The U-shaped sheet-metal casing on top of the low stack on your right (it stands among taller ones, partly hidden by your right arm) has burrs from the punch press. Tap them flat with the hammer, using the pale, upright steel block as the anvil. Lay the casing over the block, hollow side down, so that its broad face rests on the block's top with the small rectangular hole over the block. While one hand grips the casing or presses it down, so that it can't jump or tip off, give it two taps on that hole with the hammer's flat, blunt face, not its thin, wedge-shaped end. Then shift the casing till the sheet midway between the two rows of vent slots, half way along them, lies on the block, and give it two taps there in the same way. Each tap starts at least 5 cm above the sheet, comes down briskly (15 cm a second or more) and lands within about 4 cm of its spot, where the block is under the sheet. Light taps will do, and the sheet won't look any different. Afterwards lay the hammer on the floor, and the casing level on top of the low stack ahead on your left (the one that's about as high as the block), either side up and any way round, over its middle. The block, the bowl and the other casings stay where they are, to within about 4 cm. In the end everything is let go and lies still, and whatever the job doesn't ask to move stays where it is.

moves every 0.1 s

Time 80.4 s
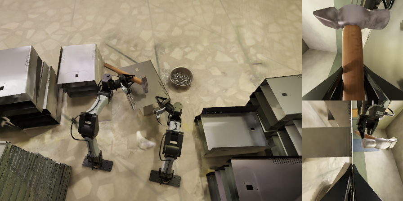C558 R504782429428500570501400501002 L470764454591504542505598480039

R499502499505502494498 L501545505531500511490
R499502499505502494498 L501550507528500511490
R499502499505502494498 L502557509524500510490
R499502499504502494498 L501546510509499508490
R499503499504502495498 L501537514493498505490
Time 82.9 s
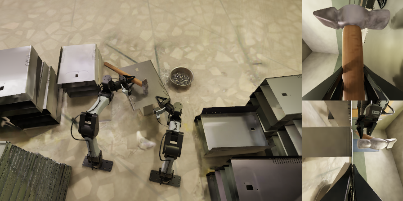C558 R504782429429500570500400500002 L470766453591503542502599488039

R499503499504502495498 L499551508527500511490
R499502499504502495498 L500557509523500510490
R499502499504502495498 L500546511509499507490
R499503499504501495498 L500537514493498505490
R499503499504502495498 L500527517481497503490
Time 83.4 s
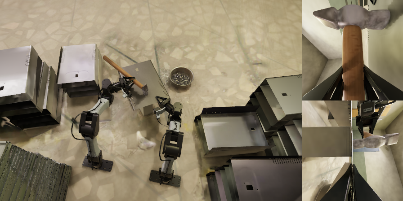C558 R504782429429500570500400500002 L471764450592493539501599515039

R499503499504502495498 L500524517480497502490
R499503499504502495498 L499509516478497500490
R499503499504502495498 L498491514477498497490
R499503499504502495498 L498475513477498495490
R499502499504501495498 L498473511482498495490
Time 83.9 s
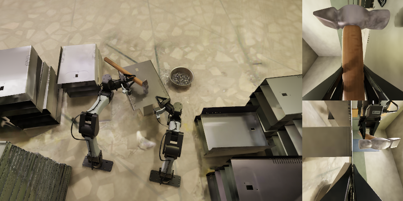C558 R504782429429500570500400500002 L471760453592500539502600495039

R499502499504501495498 L498469508482498494490
R499502499504501495498 L498468506480498494490
R499503499504502495498 L498462505478498493490
R499503499504502495498 L497466504482498494490
R498503495504506495498 L483481499486493497490
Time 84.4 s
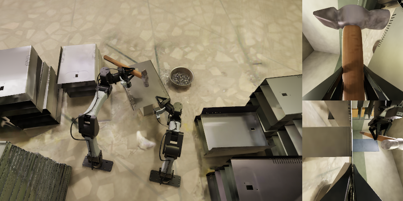C558 R504782429429500570500400500002 L471745454592499540509598480039

R498503490504511495498 L469499494489488501490
R497503487504514495498 L462509492490485503490
R496503485504515495498 L454511492492483505490
R496502486504516494498 L451510494495481506490
R496502486504516494498 L453512494496482507490
